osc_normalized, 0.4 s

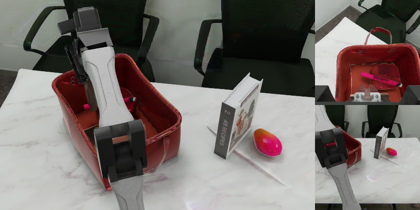R 533 66 241, 66 17 -73, 30 -95 5, 37. Camera -327 43 969, 70 -13 -70, -18 -98 0

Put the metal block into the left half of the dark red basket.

[0.041, 0.026, -0.092, -0.008, 0.021, 0.007, 1.00]
